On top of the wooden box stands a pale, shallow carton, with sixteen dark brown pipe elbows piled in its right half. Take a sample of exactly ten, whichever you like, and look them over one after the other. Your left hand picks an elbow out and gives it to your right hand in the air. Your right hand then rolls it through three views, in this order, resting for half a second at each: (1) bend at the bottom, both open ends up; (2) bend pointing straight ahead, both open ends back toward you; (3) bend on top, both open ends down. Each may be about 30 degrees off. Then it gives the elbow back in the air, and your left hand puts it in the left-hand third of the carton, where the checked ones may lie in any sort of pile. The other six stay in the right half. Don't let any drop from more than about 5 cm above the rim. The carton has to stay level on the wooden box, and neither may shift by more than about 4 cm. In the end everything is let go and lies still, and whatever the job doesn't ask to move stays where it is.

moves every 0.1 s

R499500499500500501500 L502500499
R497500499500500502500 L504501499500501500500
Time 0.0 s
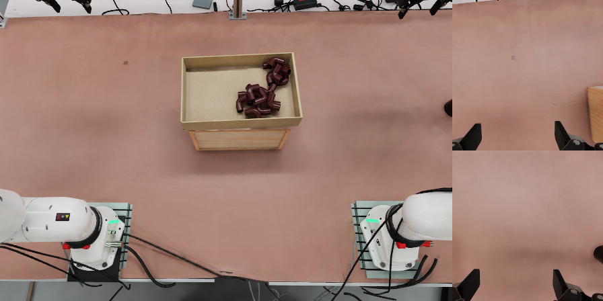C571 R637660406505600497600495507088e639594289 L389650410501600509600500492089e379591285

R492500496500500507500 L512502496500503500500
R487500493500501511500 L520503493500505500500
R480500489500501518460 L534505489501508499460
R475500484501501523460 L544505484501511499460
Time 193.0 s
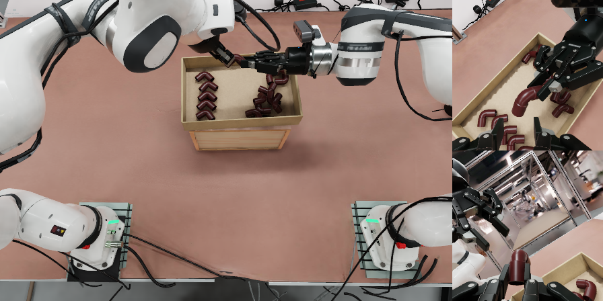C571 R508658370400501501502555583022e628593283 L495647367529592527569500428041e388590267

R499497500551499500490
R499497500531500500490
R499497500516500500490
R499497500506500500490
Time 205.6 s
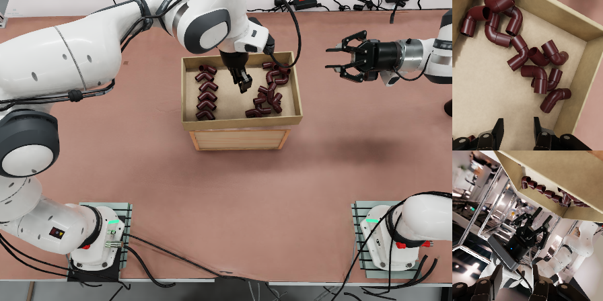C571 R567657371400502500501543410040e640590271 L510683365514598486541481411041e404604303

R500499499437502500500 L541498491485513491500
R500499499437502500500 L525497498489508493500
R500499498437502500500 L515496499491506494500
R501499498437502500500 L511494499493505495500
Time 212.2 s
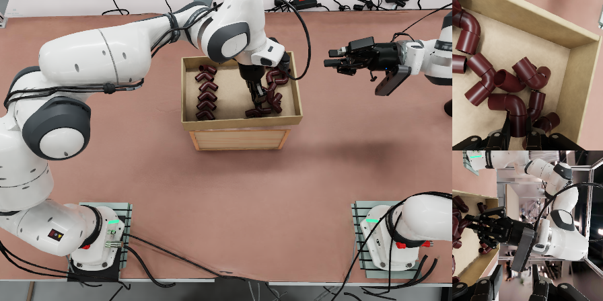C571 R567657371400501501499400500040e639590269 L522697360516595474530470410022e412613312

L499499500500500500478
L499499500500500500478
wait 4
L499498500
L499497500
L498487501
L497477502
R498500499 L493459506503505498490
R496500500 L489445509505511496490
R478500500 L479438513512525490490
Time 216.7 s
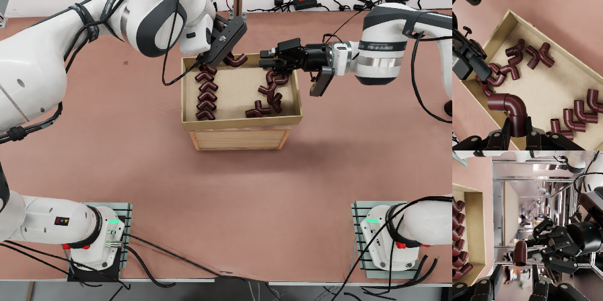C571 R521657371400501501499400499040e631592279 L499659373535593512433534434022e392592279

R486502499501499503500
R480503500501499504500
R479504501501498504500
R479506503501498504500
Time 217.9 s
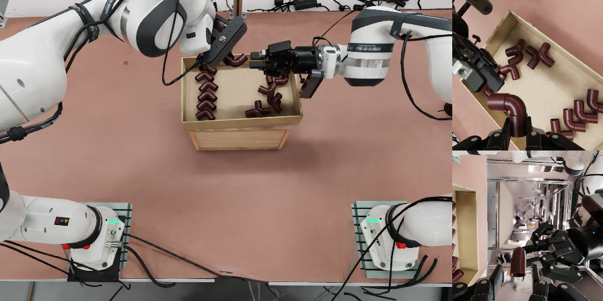C571 R513657371400497500503400497040e629593283 L499659373535593512433534434022e392592279

R485501503
R481499502
R482499501
R485500501
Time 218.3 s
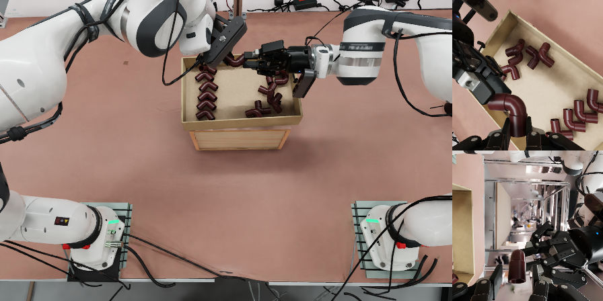C571 R509657371400495499505400497040e628594286 L499659373535593512433534434022e392592279

R491501501
R496501501
R499501502
hold
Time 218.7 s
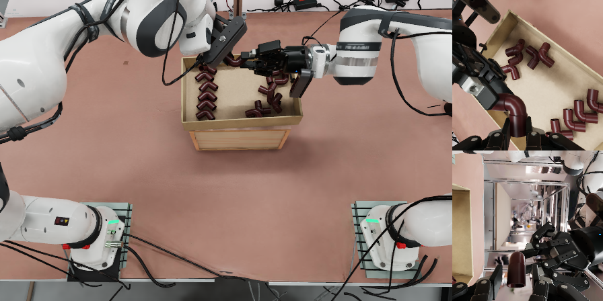C571 R507657371400495498505400497040e627594287 L499659373535593512433534434022e392592279

R499501501500501499460
R499501501500501499460
R499501500500501499460
R499501500500501499477
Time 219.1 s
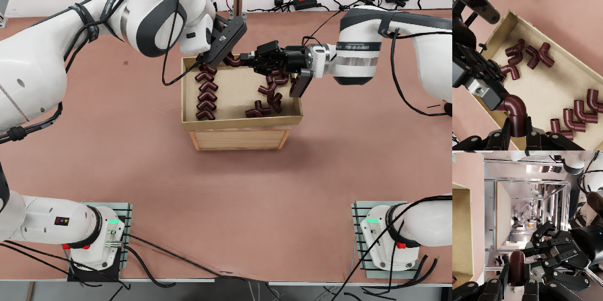C571 R507657371400495499505400498022e627594287 L499659373535593512433534434022e392592279

R499500500500500499477
R500500500500500499477
R500500499
hold
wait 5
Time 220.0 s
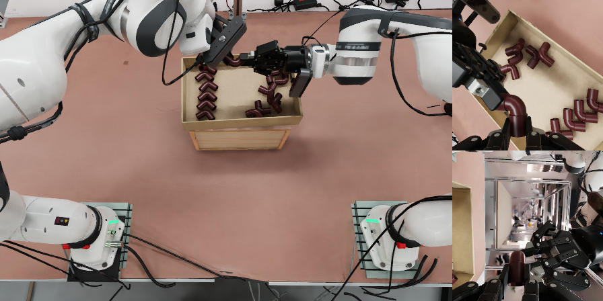C571 R507657372400496500504400497022e627594287 L499659373535593512433534434022e392592279

hold
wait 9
L501500499500500500519
L501500499500500500519
L501500499500500500519
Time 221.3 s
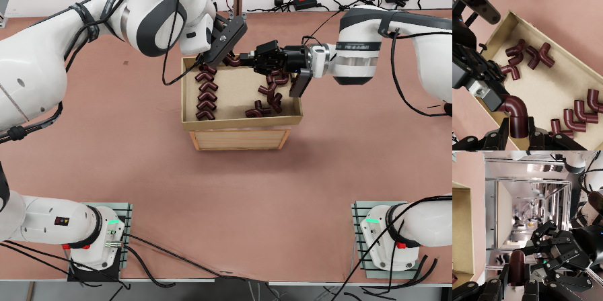C571 R507657371400496499504400498022e627594286 L500658373535593511433534434035e392592279

L500501500500500500513
R502500501 L495503503
R503500503 L493504505
R503500503 L493503504
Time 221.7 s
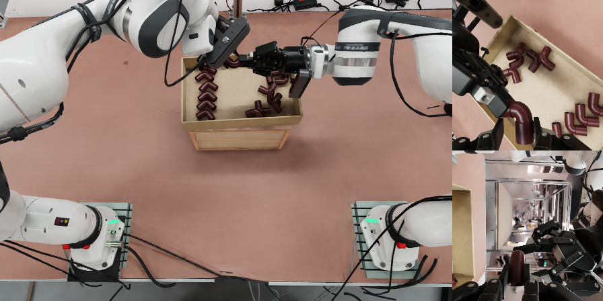C571 R506657371400496499504400498022e627594286 L501658372536593511433534434041e392592280

R503500503 L493502504
R503500502 L494501503
R503500502 L495501502
R502500502 L497501500
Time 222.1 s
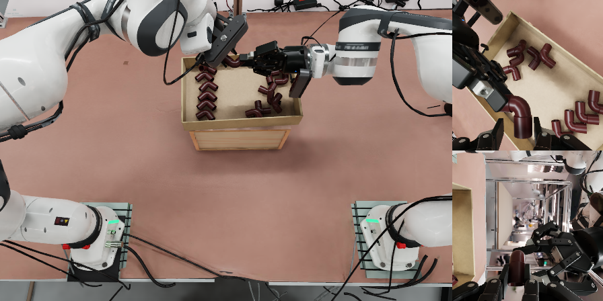C571 R507657371400496499504400498022e627594286 L500658373536593511434534433041e392592280

L497500499
L497499498
L493487497
L488476495
R500499499512500501490 L484464493
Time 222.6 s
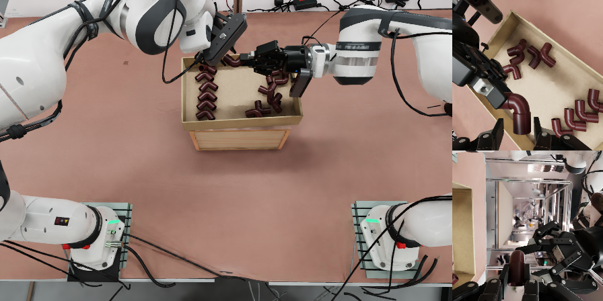C571 R507657371400496499504400498022e627594286 L499658374535593511434534433041e392592280

R500499499523501501490 L481456491
R500499499543502501490 L486462489497493500500
R500499499558502500490 L491473489494486499500
R500499499567502500490 L497485489489470499500
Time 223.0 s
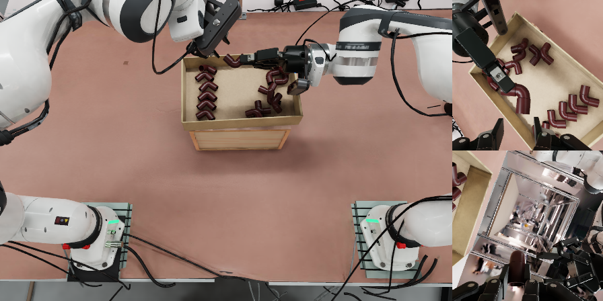C571 R507657371400497499503411455022e627594286 L495647373533593513439532427041e391591276

R500500499571502500490 L501492490485457499500
R500500500573502499490 L503495491484448500500
R500500500573502499490 L505495492484445500500
R500499500563502499490 L508496494485443500500
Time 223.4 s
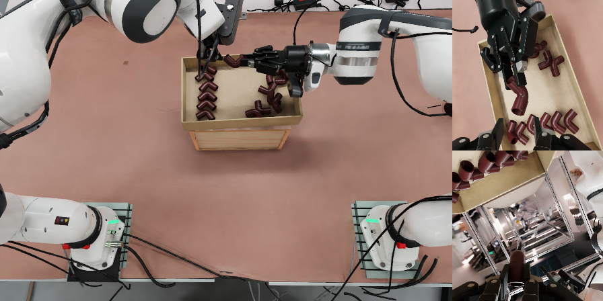C571 R507658371400498499502464407022e627594286 L494647371526595514485519403041e391591276

R499499500552502499490 L509497497486442499500
R499499500533501499490 L510497498487442498500
R499499500518501499490 L511498498488442498500
R498499500509501499490 L510498499490449498500
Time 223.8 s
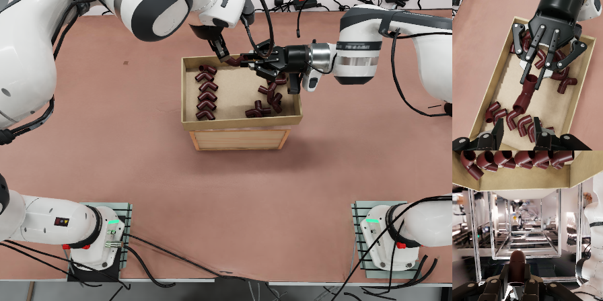C571 R507658371400499499501497400022e627594286 L495647370518597517544507411041e393592279

R498499501505501499490 L510497499491456498500
R498500501504501499490 L509497500494471498500
R498500500503501499490 L508497500496483499500
R498500500 L506497500498492499500
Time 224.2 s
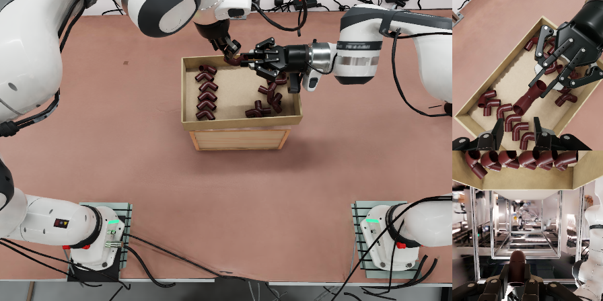C571 R507658371400499500500500400022e628594286 L496647370515598516569502428041e394593283

R498499499 L505497499499496500500
R498499499 L505497498
L505497498
L505498499
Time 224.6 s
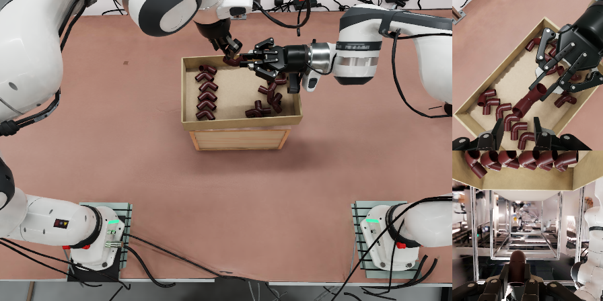C571 R507657371400500500500501400022e627594285 L497646370514598516571502430041e394593283

L504499499
R500500502511500501490 L502500500
R500500501522500501490
R500500501542500501490
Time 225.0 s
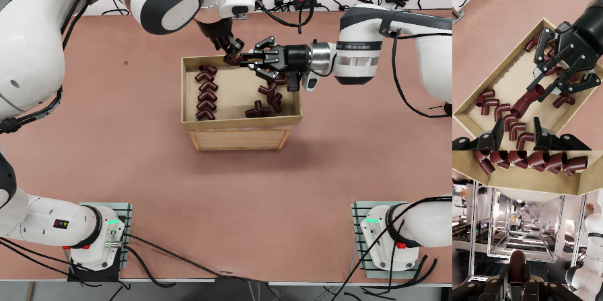C571 R507658371400500500500516401022e628594285 L497646370514598516571501430041e394593285

R499500501556500501490
R499500500566500502490
R499500500570499502490
R499500500572499502490
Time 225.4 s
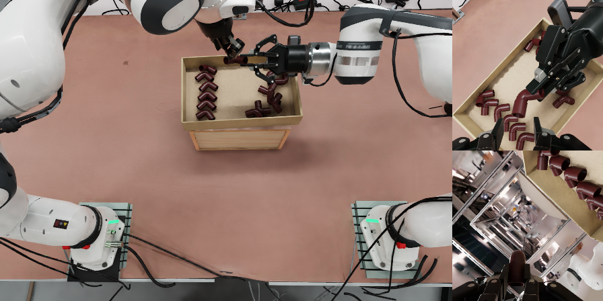C571 R507658371400500501500575434022e628594285 L498646370514598516571501430041e394593285

R498500500573499501490
R498500500562499501490
R498500500550499501490
R498500500531499501490
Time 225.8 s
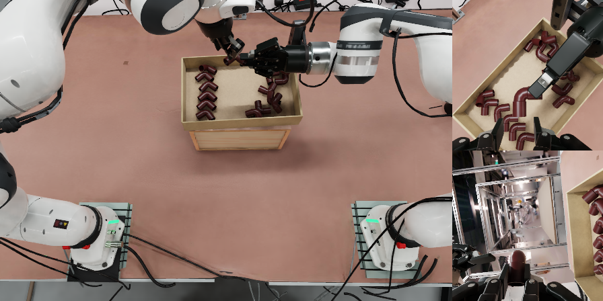C571 R507657371400500501500600491022e628594285 L498646369514598516571501430041e394593285

R499500500516498501490
R499500500506498500490
hold
hold
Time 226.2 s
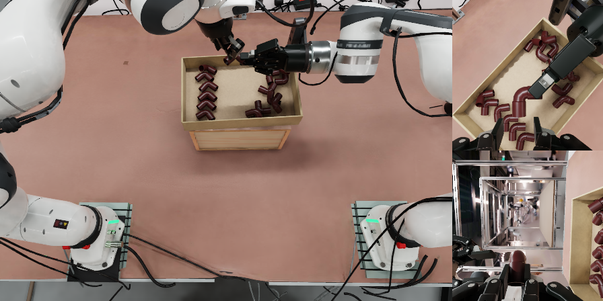C571 R507657372400500501500600500022e628594285 L498646369514598516571501430041e394593285

R499502499
R499502499
R499502500
hold
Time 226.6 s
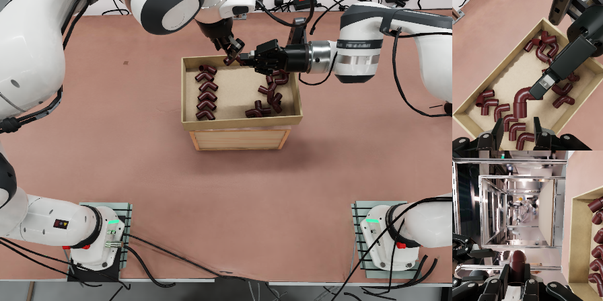C571 R507657371400501500501600501022e628594285 L498646369514598516571501430041e394593285

hold
R499501501
R499502501
R499501501511500501490
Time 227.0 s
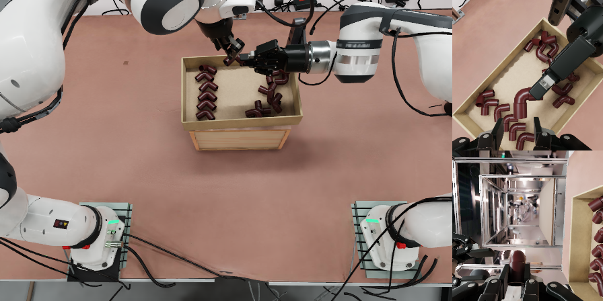C571 R507657371400500500500600502022e627594286 L498646369514598516571501430041e394593285

R499500501523500501490
R500500501542501501490
R500499501557501501490
R500499501567501501490
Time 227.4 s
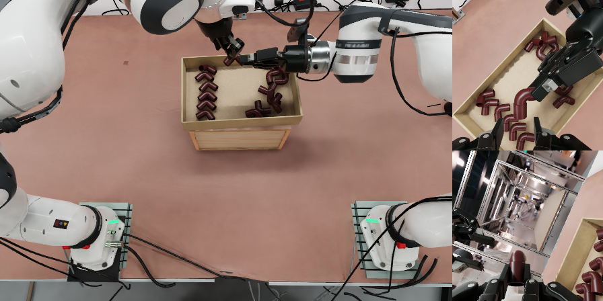C571 R507658371400499500499589545022e627594286 L497646370514598516571501430041e394593285

R500498500570501501490
R500498500572501501490
R500498500573501501490
R500498500562501501490
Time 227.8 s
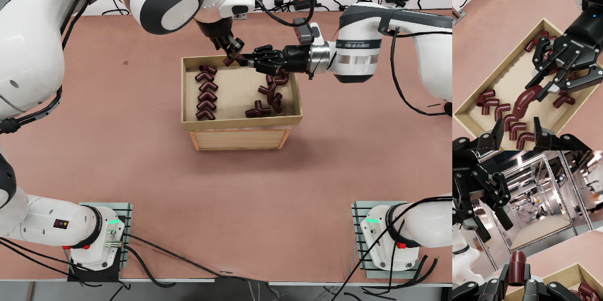C571 R507658372400499500499534594022e627594286 L497646370514598516571501430041e394593284

R500498499551501500490
R500498499531501500490
R500498499516501500490
R500498499507501499490
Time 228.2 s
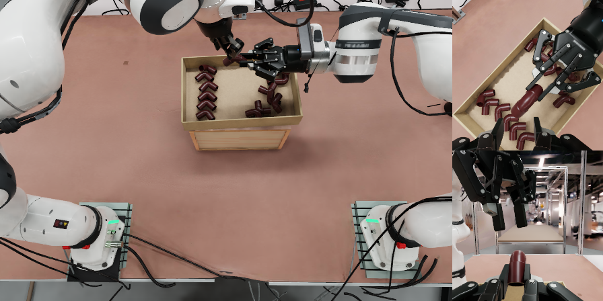C571 R507658371400499499499501600022e627594286 L497646370514598516571501430041e394593284

R501498499503501499490
R501498499
R501498499
hold
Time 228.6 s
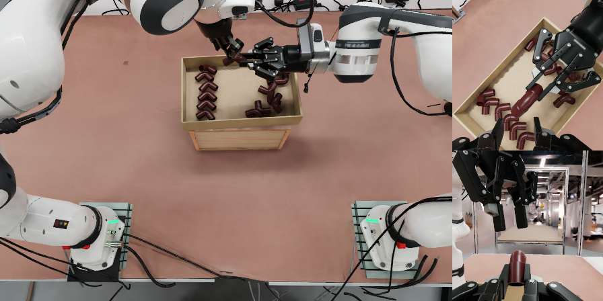C571 R507658372400499499499499600022e627594286 L497646369514598516571501430041e394593284

hold
hold
R501498499
R502498499
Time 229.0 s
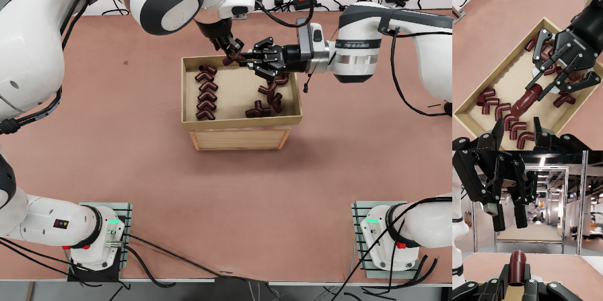C571 R506658372400499500500499600022e627594286 L497646369514598516571502430041e394593284

R502499499
R502500499
R501501498
R501502498
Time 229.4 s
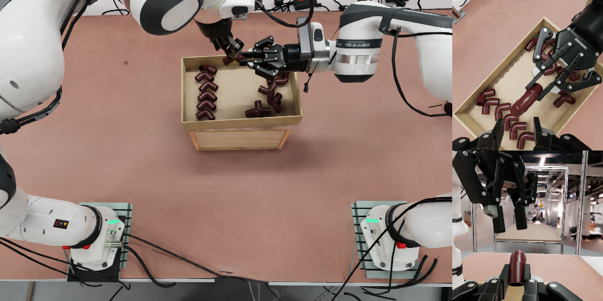C571 R507657372400500500500498600022e627594286 L497646369514598516571502430041e394593284

R501501498
hold
hold
hold
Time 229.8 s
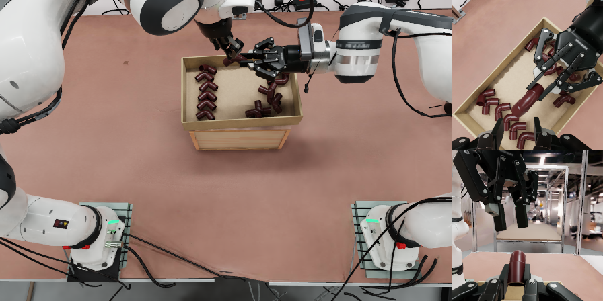C571 R507658371400500500500499600022e627594285 L497646369514598516571502430041e394593284

hold
hold
hold
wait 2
R500500501488500501490
